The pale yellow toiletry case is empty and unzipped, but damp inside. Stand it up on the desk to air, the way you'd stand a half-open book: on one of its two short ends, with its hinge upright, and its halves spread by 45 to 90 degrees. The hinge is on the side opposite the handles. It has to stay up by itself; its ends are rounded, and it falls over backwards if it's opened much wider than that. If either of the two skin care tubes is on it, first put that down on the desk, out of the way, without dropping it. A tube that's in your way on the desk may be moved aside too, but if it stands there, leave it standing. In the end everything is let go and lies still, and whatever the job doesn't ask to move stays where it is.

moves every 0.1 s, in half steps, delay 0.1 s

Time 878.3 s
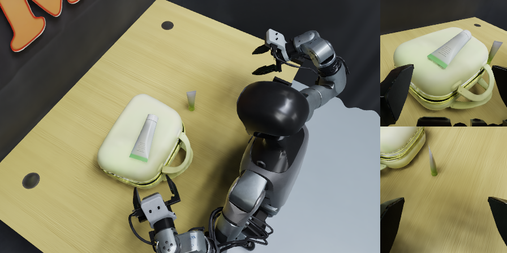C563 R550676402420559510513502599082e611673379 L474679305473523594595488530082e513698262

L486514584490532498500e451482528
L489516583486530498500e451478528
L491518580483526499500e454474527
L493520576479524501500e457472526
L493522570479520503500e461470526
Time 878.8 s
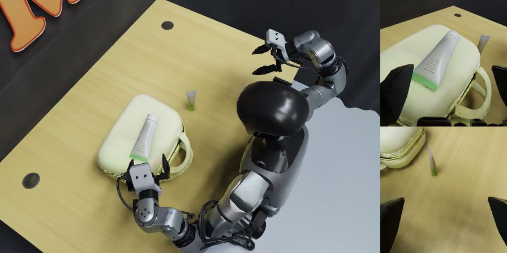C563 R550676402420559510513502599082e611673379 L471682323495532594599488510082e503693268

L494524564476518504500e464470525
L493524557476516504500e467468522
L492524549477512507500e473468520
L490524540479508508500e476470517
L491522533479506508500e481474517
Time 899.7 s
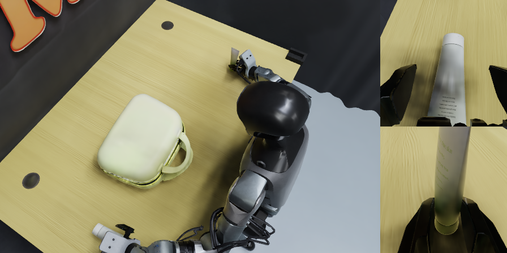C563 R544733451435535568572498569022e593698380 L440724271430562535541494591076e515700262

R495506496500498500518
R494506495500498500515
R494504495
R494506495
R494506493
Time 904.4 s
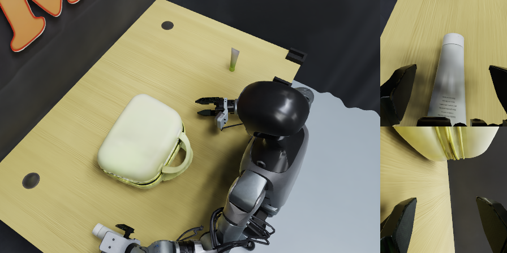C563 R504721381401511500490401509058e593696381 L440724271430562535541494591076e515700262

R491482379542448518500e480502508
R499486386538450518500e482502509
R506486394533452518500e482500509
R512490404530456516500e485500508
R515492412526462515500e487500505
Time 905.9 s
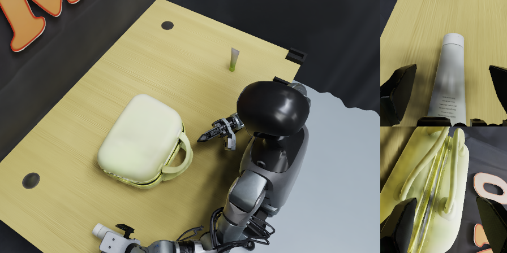C563 R507717347413501450516406470058e588696385 L440724271430562535541494591076e515700262

R501498494
R500498496
hold
hold
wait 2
R490498493500500500470
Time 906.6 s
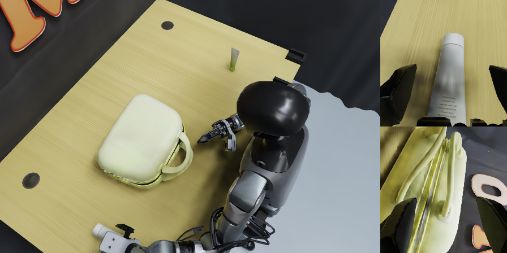C563 R507717346414500450517406470058e587696384 L440724271430562535541494591076e515700262

R482494487500502500470
R479492483500502500482
R479494483
R462498478
R446502470
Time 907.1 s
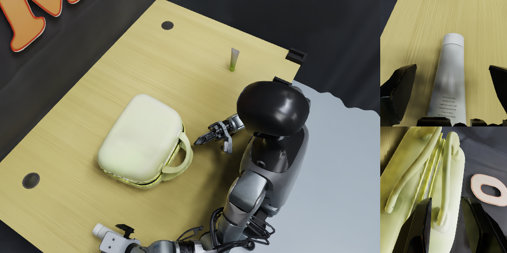C563 R502714342413498450518406471028e584699383 L440724271430562535541494591076e515700262

R454508476
R471514486503500495500
R486512493
R489508495
R494506499501500498473
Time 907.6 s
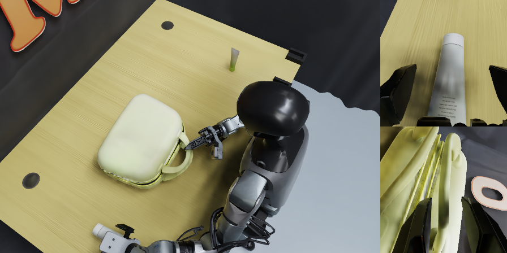C563 R495715338413499450518406471028e577702381 L440724271430562535541494591076e515700262

R497504501503500499473
R499502502501500498487
R500500500500500500491
R500500500500500500491
R500500500500500500491
R498498499
R498494499499500497491
R495466502490500493491
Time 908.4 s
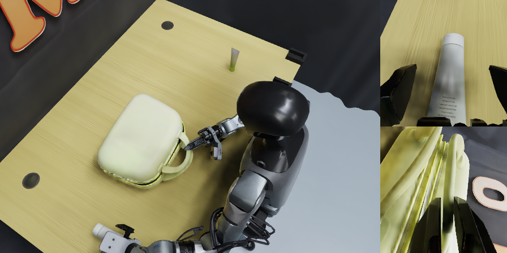C563 R494715338413500450517406470010e576702381 L440724271430562535541494591076e515700262

R491440505482502487491
R486422507476502484491
R482414509474502485491
R480414519473502483491
R480416524473502478492
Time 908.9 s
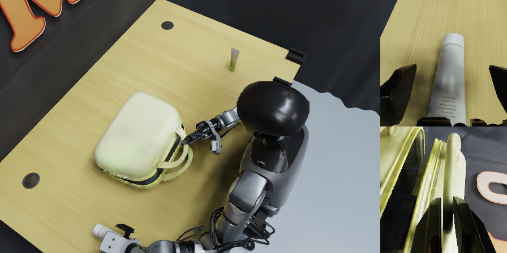C563 R492701339414504450505402483009e574699384 L440724271430562535541494591076e515700262

R484434525477502483492
R487450523482502487492
R492474516487502494492
R495486511492504498492
R496492509494504499492
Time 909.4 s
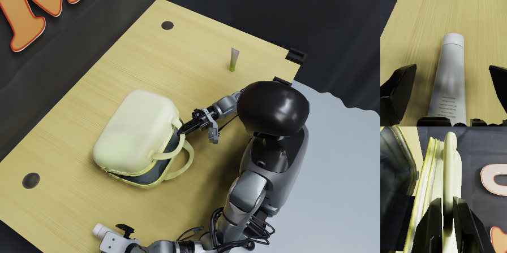C563 R490692342415508449496400491009e571696388 L440724271430562535541494591076e515700262

R496492509496504500492
R496494509496504500492
R496494509496504500492
R497496507
R497496505
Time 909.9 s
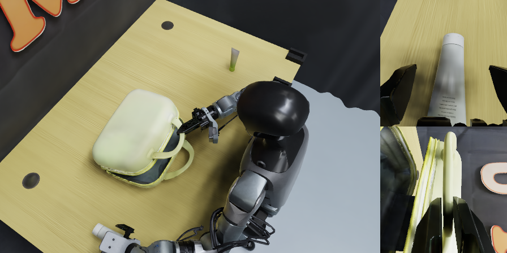C563 R489692342414507449496400493009e571696388 L440724271430562535541494591076e515700262

R498498504
hold
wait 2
R489468519488502492492
R478438536475502482492
R472420553467502476492
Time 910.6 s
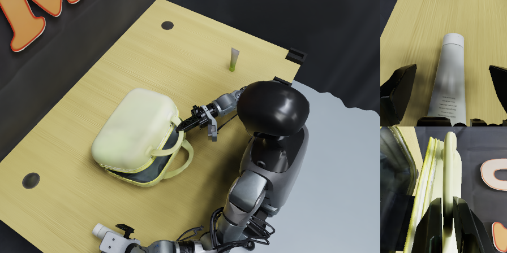C563 R487687345414508450491400499009e569694389 L440724271430562535541494591076e515700262

R471418561463502476492
R470424572460504477492
R470428581458506478492
R478440583460506481492
R484452581463504485492
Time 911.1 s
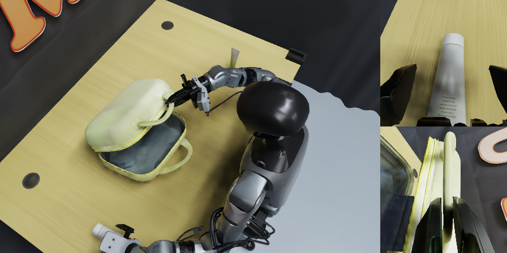C563 R481670361413508451476407528009e563687393 L440724271430562535541494591076e515700262

R491466566472504489492
R496472569470504493492
R501476573469506494492
R501478567472504493492
R508484568473504496492
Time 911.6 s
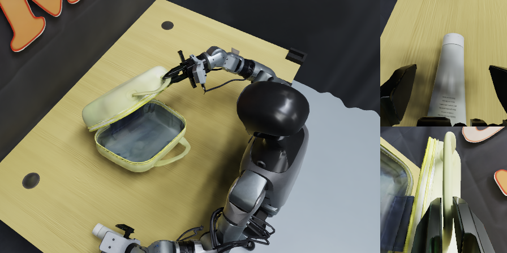C563 R479663377411501454473418550009e563685394 L440724271430562535541494591076e515700262

R517490572471506500492
R518494569473506501492
R527498568472506502492
R536504568473506505492
R535504561475506506492
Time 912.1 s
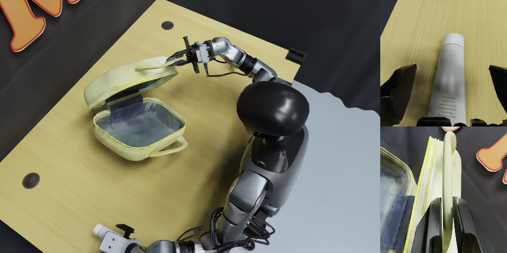C563 R483661393408490462479431569009e565686394 L440724271430562535541494591076e515700262

R541510553478506509492
R550516548478508514492
R549514541481508513492
R553518534482508514492
R559522530485510517492
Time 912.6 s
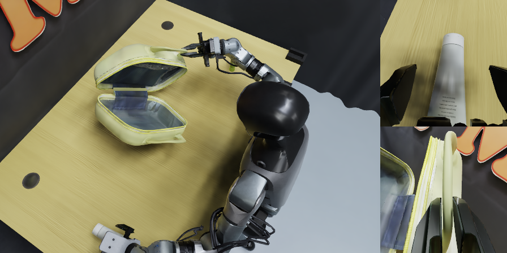C563 R493665405406476474491444582009e573691391 L440724271430562535541494591076e515700262

R559522526485510517492
R558524517490512513492
R564528510491516509492
R561528502493518506492
R560532495494518499492
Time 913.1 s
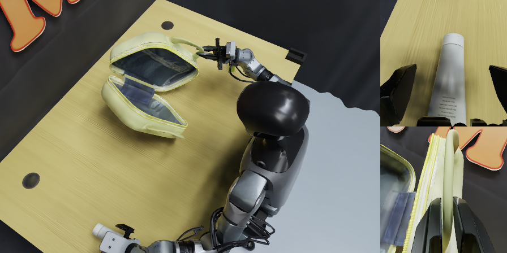C563 R508673413406465493510456589009e584697384 L440724271430562535541494591076e515700262

R560538491494520493492
R550534488495518491492
R546538487495518487492
R549548486493520481492
R537542487495514482492
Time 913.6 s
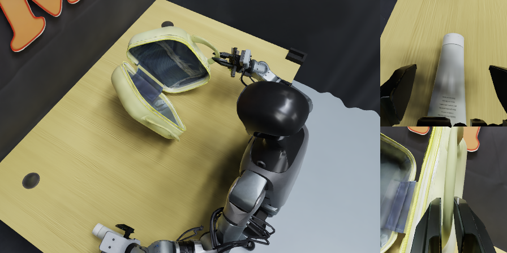C563 R522681414406470516526465590009e597699375 L440724271430562535541494591076e515700262

R535544483495512482492
R539552483492514480491
R538552485492512480491
R535554483492510480491
R539560483492510480491
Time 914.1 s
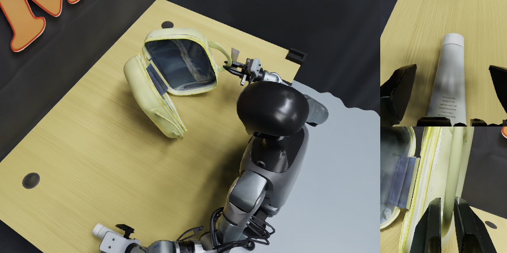C563 R531690413407481531535471589010e606697365 L440724271430562535541494591076e515700262

R539564483490510480491
R535566486488506483491
R536570489488504488490
R537576491485502489490
R536572495488498492490
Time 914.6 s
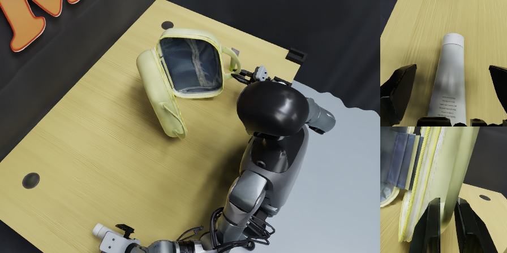C563 R540702413410490541543477587011e608697359 L440724271430562535541494591076e515700262

R529566499489496495490
R526556501491494500491
R521544499495494502492
R517532497
R515524496
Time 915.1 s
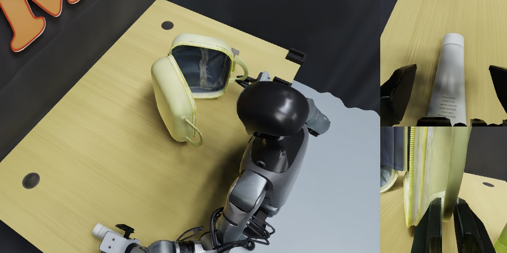C563 R544712415409491540541483589009e605700359 L440724271430562535541494591076e515700262

R515520496499496497492
R516518499
R516516499500496500492
R516512499
R516508499
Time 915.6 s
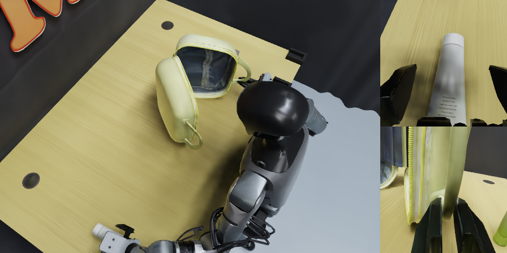C563 R547714416409490539540484590009e604701360 L440724271430562535541494591076e515700262

R517506497
R511502496
R509502495
R505502494
R503502493
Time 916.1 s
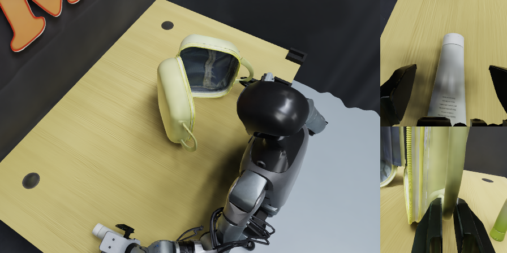C563 R548715416409490540541485590008e603701360 L440724271430562535541494591076e515700262

R503502493
R503502493
R503502495
R500502496
R499504497
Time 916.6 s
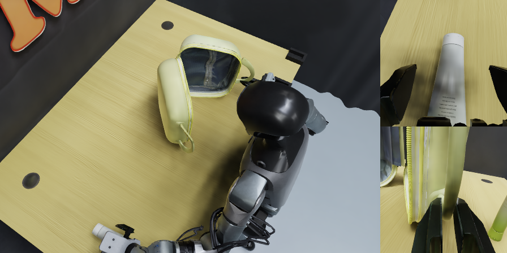C563 R549715416409490539540483590008e604701360 L440724271430562535541494591076e515700262

R499504497
R499504497
hold
hold
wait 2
R498500499500500500540
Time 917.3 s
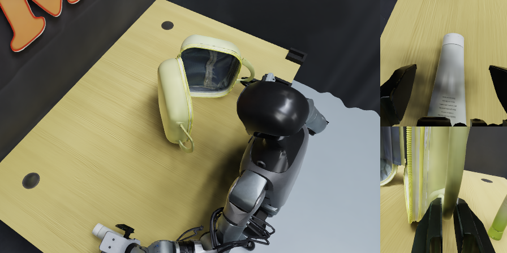C563 R549715416409491539540483590008e604701360 L440724271430562535541494591076e515700262

R498500499500500500540
R501496503501502503534
R501496503501502503514
R501496503
hold
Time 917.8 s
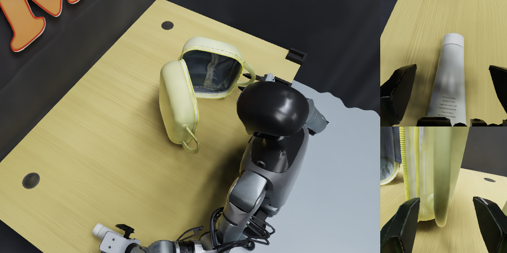C563 R549715415408491538539483591051e604701360 L440724271430562535541494591076e515700262

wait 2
R512490497
R526484492
R543470483
R550462479
R543462483
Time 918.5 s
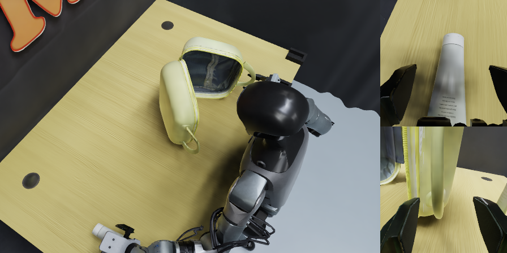C563 R556713413408492539540484590051e608698357 L440724271430562535541494591076e515700262

R535466488
R529472490
R528476489
R524480491
R519484493
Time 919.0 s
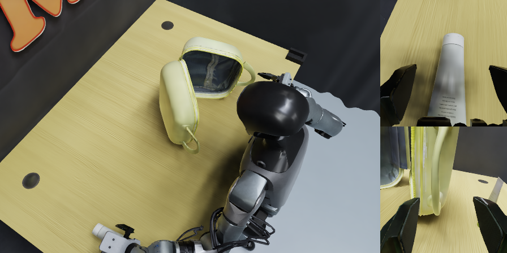C563 R562707410408491539540484590051e612693353 L440724271430562535541494591076e515700262

R515486496
R515488496
R515490496
R515490496
R515490496
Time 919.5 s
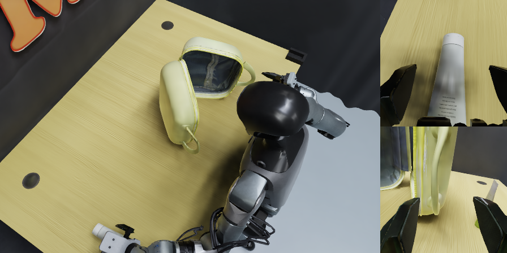C563 R565705409408490538540484590051e614692352 L440724271430562535541494591076e515700262

R511492496
R507494499
R504496500
R504496500
R504498500
R504498500
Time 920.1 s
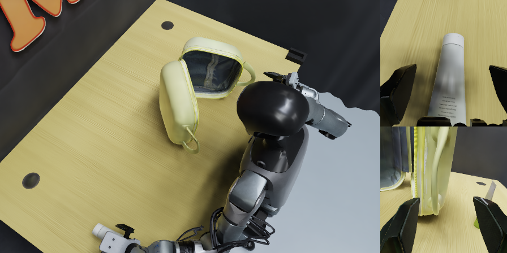C563 R566705408408490538540484590051e614691352 L440724271430562535541494591076e515700262

hold
hold
hold
hold
hold
